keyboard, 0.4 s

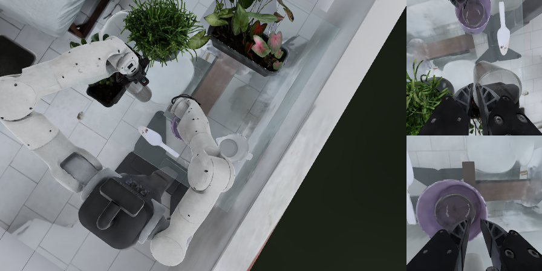R -55 1090 162, 3 100 5, 58 -6 81, 18. L -273 924 310, -1 100 0, -71 -1 -70, 4. Camera 1191, 0 100 7, 100 0 0

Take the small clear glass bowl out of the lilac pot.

R> d2 f27 s2 x1 L> x4
